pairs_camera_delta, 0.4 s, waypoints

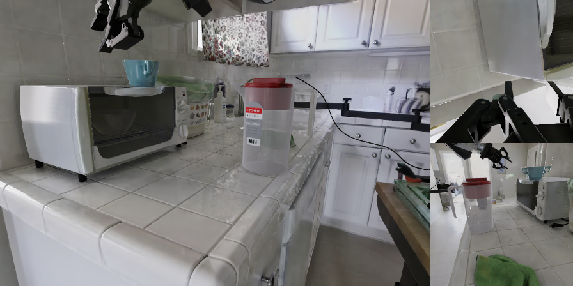R -199 -190 432, -66 37 65, 37 92 -16, 44. Camera 215, 1 -97 -24

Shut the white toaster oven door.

position x=+16 y=+11 z=+4 rotation rx=+0.1 ry=+1.9 rz=-2.7 grip=+44
